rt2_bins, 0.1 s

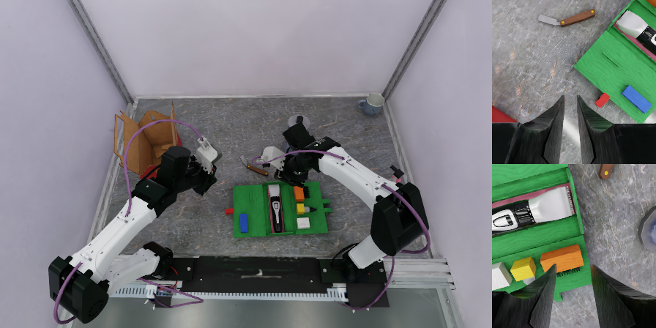R 276 -120 118, 17 36 -92, 97 -21 10, 38. L 248 135 178, 57 -57 -59, -70 -71 0, 13. Camera -153 -5 970, 50 4 -87, 2 -100 -4

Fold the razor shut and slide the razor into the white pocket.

0 135 135 125 135 130 122 123 128 128 128 128 128 128 220
